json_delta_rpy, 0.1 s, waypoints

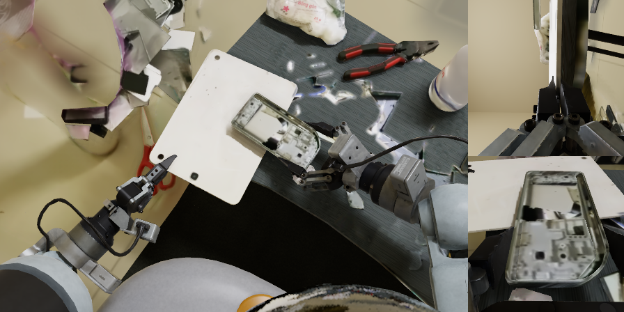R 402 98 50, 12 89 -43, 99 -14 -1, 78. L 279 276 21, 97 -26 0, -1 -1 -100, 3. Camera 104 57 940, 24 13 -96, 47 -88 0

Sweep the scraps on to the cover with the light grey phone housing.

{"right": {"position": {"x": -9.3, "y": -65.8, "z": 1.3}, "rotation": {"roll": 1.6, "pitch": -0.6, "yaw": -0.2}, "grip": 0.40}, "left": {"position": {"x": 11.6, "y": 56.8, "z": 1.1}, "rotation": {"roll": 0.5, "pitch": -0.2, "yaw": 1.2}, "grip": 0.00}}
